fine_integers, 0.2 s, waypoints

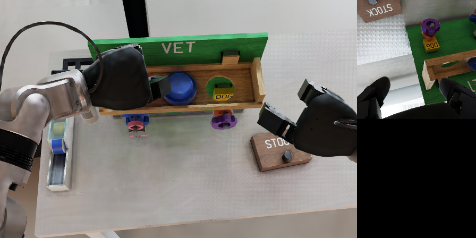R 306 -144 241, 70 15 -69, 2 97 23, 70, tips -16 41 130, -18 121 128, -47 42 59. L 377 95 249, 59 -11 -80, -13 -99 4, 40, tips 9 59 126, 9 108 133, 45 42 55. Camera 51 56 776, 43 -4 -90, -10 -100 0
30604,-14390,24148,1364,23484,2680,6975,-1564,4064,12973,-1787,12139,12752,-4748,4208,5915,37744,9519,24898,29063,-1764,9597,4012,856,5937,12553,948,10816,13269,4510,4180,5549

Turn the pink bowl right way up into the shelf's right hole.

30108,-12257,24357,3399,24138,5084,7892,-1580,3971,12966,-1787,12139,12752,-4747,4208,5908,35587,7375,26937,26999,261,8656,1794,856,5935,12553,949,10820,13270,4509,4180,5547
